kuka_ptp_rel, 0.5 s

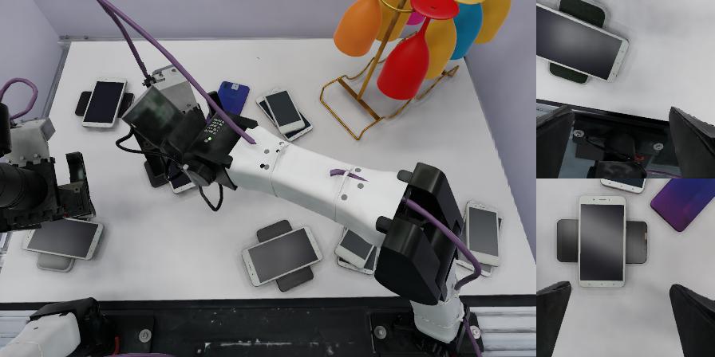R joints 60 121 108 -35 25 25, 322 133 155, 68 31 -66, 42 -91 1, 90. L joints 10 63 59 -67 -1 -3, 186 337 156, 31 7 -95, 23 -97 0, 90. Camera -5 -6 704, 42 -1 -91, -1 -100 1

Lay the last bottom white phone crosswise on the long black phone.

END
